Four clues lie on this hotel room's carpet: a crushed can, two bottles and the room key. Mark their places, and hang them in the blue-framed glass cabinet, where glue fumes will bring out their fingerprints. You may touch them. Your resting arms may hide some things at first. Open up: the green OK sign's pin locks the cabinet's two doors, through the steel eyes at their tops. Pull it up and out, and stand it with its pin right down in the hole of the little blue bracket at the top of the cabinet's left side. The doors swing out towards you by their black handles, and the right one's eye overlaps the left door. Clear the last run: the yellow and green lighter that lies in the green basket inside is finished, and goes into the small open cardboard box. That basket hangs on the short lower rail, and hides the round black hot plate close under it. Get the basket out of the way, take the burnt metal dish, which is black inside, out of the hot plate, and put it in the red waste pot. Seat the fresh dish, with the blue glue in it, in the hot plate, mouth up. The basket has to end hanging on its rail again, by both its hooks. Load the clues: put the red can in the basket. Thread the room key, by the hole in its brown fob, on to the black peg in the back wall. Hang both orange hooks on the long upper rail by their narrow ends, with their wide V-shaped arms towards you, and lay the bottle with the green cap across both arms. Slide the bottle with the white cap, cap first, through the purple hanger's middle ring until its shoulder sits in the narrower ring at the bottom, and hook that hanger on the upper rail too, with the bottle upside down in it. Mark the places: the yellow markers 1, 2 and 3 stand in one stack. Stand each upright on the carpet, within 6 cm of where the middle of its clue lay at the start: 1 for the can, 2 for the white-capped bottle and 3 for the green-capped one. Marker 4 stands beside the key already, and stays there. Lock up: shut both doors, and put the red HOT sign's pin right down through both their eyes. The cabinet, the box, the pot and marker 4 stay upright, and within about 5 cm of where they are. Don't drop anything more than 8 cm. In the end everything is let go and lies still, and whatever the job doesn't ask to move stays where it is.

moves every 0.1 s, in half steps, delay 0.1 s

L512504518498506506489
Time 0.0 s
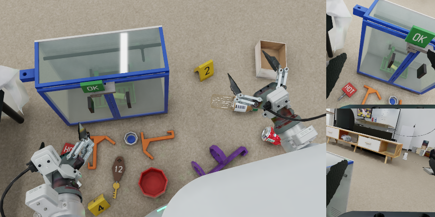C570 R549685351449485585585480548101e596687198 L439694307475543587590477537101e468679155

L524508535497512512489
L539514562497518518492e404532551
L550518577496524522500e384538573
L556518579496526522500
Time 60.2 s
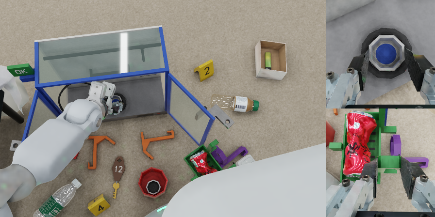C570 R550753296468582547582500557027e648642278 L457784361516585550595500469046e415668256

hold
L501500502502498501514
L501500502502498501513
L502500499500500500512
hold
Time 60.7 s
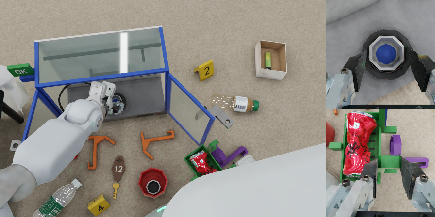C570 R550753296468582547582500557027e647643278 L457784362515585550595501470057e414667256

R476500498 L498484485
R450500495 L493468471
R425498501500496500490 L497464439
R419498508500494500490 L511468412
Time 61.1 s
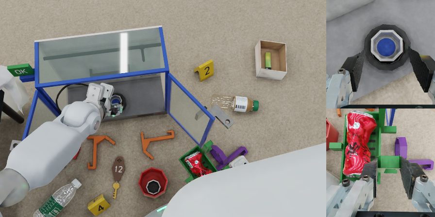C570 R542754295468583546582499558027e643648281 L455779356514585551596502471058e409665250

R410500536503488503490 L526476385508506494500
R404504551501482502490 L535476377515512490500
R406506566504480501490e453536531 L538482365522520487500
R405504570504480501490e451536530 L541482368527524484500
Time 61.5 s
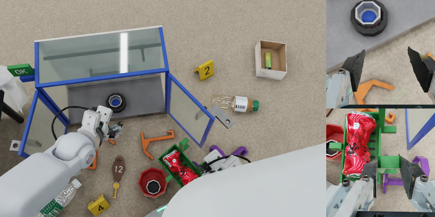C570 R524755302463583542574500567027e633657288 L460773334523577559593500464058e399660233

R405506568502480501490 L538486365527524484500
R405506570504480501490 L535488367527524484500
R409504571504480501490 L532490380524522488500
R415506564504482499490 L523494396520518489500e494492443
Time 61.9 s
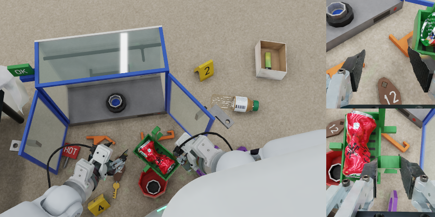C570 R505757313456582536563500577027e623662295 L467769310541561568585500448058e394656218

R434502555504488499490e451512530 L517494428515512491500e499498456
R451502539502490501490 L506500448509506496500
R478502521 L500500477
R494498513 L496502491
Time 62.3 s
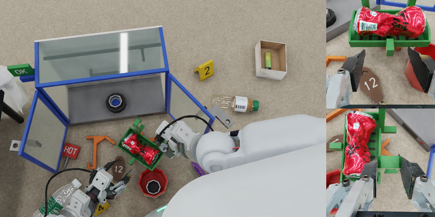C570 R495758320454582534557498582027e615664300 L470768299548553570582500443058e394655211

R499498504
hold
hold
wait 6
L510510511500500500468
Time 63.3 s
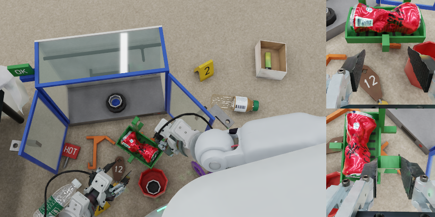C570 R495758321454582534557498582027e614664301 L469768299548553570582501443058e394656211

L517520523500500500468
L522526533500500500477
L517528536500500500493
L517524531
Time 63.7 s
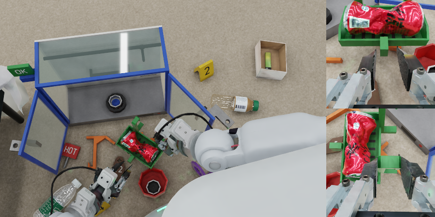C570 R495758321454582534557498582027e614664301 L473773304548553570582500443027e396660214

L513522528
L506512518500498500473
L500504508500498500473
L497500503500500500483
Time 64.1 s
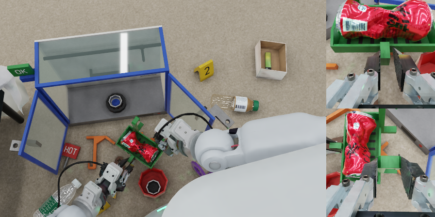C570 R495758321454582534557498582027e614664301 L475775307548553570582501443012e399664217

L500500500500500500489
L500500500500500500489
L500500500500500500489
R502500501500500500518
R502500501500500500518
R502500501500500500517
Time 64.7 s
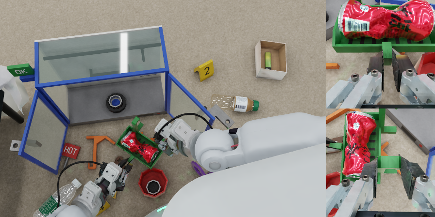C570 R495758321454582534557498582039e615664301 L475775307548553570582501443012e399664217

R502502499500500500506
R513482491e508480510
R524464481e520470509
R536460472497508505500 L491498525498486499490
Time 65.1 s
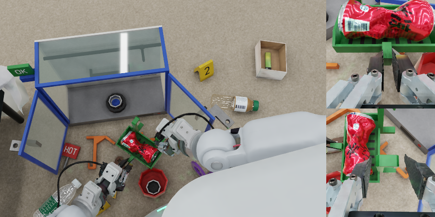C570 R497754320454582535558498582044e618662300 L475775307548553570582501443012e399664217

R546466460491516510500 L481496549498474499490
R558504451482534520500 L478488575498460499490
R560534452475548531500 L473488586498452499490
R568558448471554532500 L474486590498450499490
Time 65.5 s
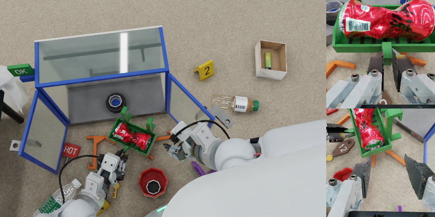C570 R507752313449578538574516566044e627659293 L468775320527555579595500468012e402668219

R566558453471556530500 L472488590498452499490
R561554456471556525540e534524426 L472486590498452499490e549554517
R556552461471556523540e527524430 L470488589498452499490e558558522
R548546467470558519540 L476490568499462498490
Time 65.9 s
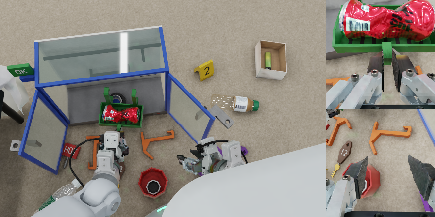C570 R518762306450575543586543526073e635663280 L462773338498557582600500502012e410677223

R546546469467558514528 L481494549500472500490
R532538471465558514516 L485496525499486502490
R529536475465558514507 L496496514
R526534478466558512500e501532434 L497498505
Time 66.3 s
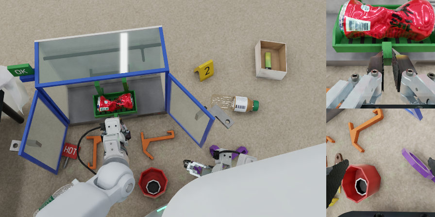C570 R526770300461581543582552477100e636668270 L460773343489558581599501514012e416682226

R529536477466558512500e501534424 L499498504
R526532478470552511500 L501496504
R525528484475544508500 L501496504
R515520490482532506500 L501496502
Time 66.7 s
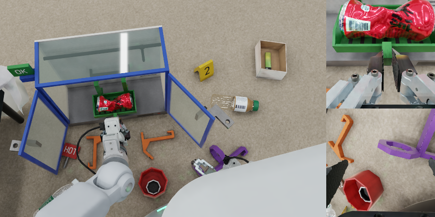C570 R531776296470587538563548439100e636673259 L459773344488558581599501514012e416682226

R510514492486522505500e496518445
R505508495493512502500e498512454
R505506495496506501500
R503502497
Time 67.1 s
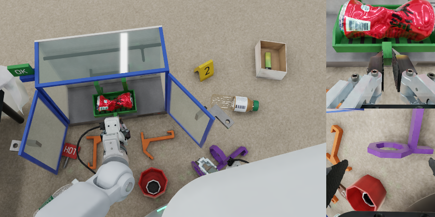C570 R532778296471589536555546430100e635675253 L460772344488558581599501514012e416682226

R501502496
R502502494
R501502496
R501502496
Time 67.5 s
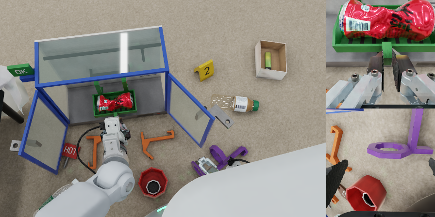C570 R532778296471589536555546430100e635675253 L460772344489558581599500514012e416682227

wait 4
L496500514
L495500528
L492500537
L493500535
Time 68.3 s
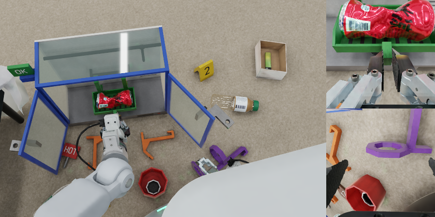C570 R532778295471589535555545430100e635675253 L459772348489558581599500514012e417682228

L494502531
L494502530
L497510518
L497516505
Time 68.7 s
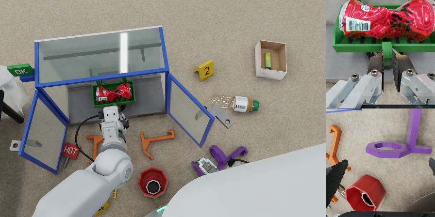C570 R533778295471589535555545430100e635675253 L458773353488558581599501514012e418683232

L500522500502500499490
L500522500
L501524498
L501522498502502501490
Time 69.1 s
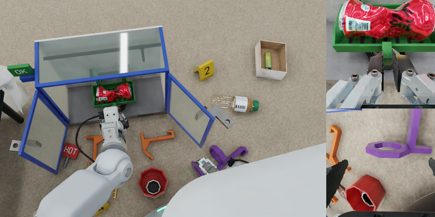C570 R533778295471589535555545430100e635675253 L458776354489557581599500514012e420684232

L501516498
L499508498e508508494
hold
L504502499
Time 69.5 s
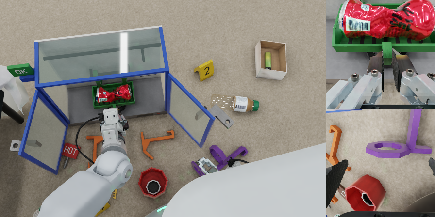C570 R533778295471589535555545430100e635675253 L457778354489556582599500514012e421685232

L504502499
L504502499
hold
hold
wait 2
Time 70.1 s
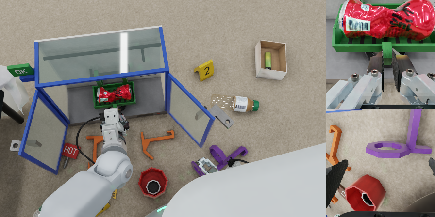C570 R533778295471589535555545430100e635675253 L458778354489556582599500513012e421685232

hold
L499500498500500500519
L499500498500500500519
L500502500500500500516
L498502499500498500506
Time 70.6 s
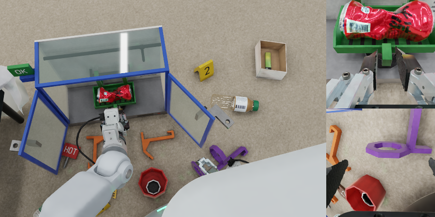C570 R533778295471589535555545430100e635675253 L458778354489556582599500513028e421685231

L501500473
L507498448
L511504412487504501540
L516504393477506500540
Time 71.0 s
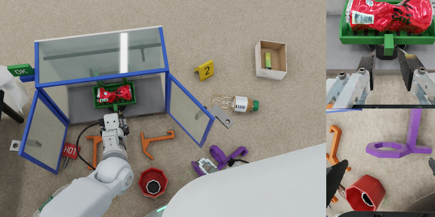C570 R533778295471589535555545430100e635675253 L458778344489558580599501513040e418683227

L513504388455510497540
L517510389435514495540
L507496405433516497531e465464501
L505494410433516497519e478474519
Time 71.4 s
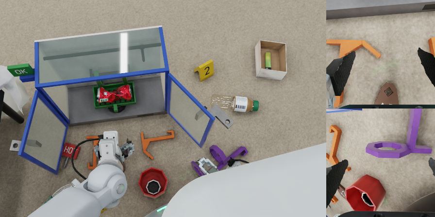C570 R533778295471589535555545430100e635675253 L460782319496587549600503503095e409676223

L502498416439512496507
L497498431447510498500
L497500450461508500500
L494502469475508502500e478444583
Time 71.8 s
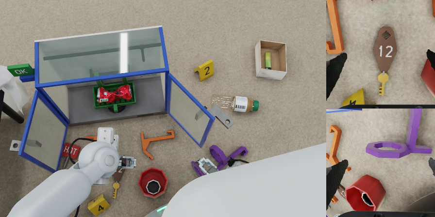C570 R533778295471589535555545430100e635675253 L461783303501599512600499495100e406671231

L491502485487504503500
L488500499
L496500501
hold
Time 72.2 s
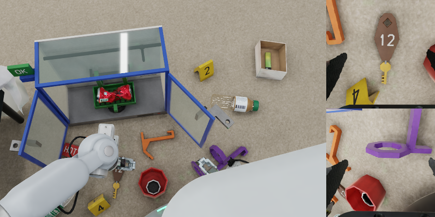C570 R533778295471589535555545430100e635675253 L460783301500600506600500494100e404666238

hold
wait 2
L501520502500502500463
L503538505500502500463
L503552503500502500471
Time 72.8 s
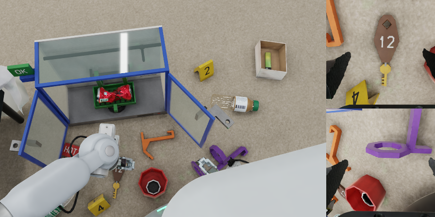C570 R533778295471589535555545430100e635675253 L461786302500600507600500493074e405667240

L502556501500502500490e513498537
L499548498e510490542
L491536502
L493518502499500502460
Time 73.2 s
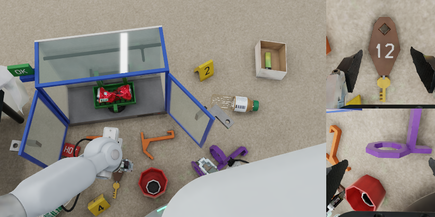C570 R533778295471589535555545430100e635675253 L461795302500600507600500492064e408667245

L498506499500500500460
L501502498500500500460e496482522
L501502498500500500460e496482522
L501502498500502500460
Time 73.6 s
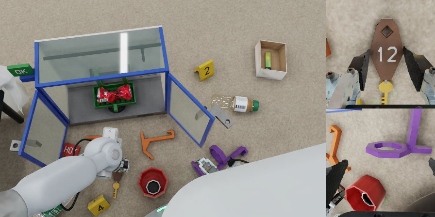C570 R533778295471589535555545430100e635675253 L461796302500600507600500492046e408666248

L501500498500500500460
hold
hold
hold
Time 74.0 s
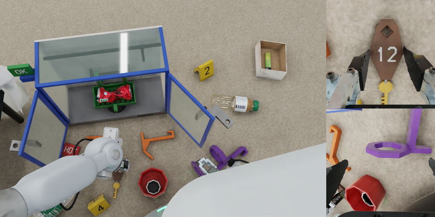C570 R533778295471589535555545430100e635675253 L461796302500600507600500492046e408666248

hold
hold
hold
L500478500
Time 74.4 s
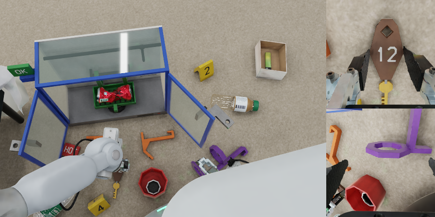C570 R533778295471589535555545430100e635675253 L461796302500600507600500492046e407665248

L500456500
L507430522513500499490
L517414544523498498490e469456500
L533414573544496499490e477468494
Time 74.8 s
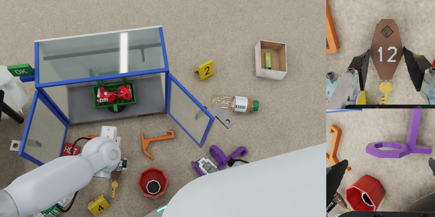C570 R533778295471589535555545430100e635675253 L461785305500599513600501494046e404662246

L541418596560496501490
L550424592562494500490
L549428587562494500490
L548428591562494500490
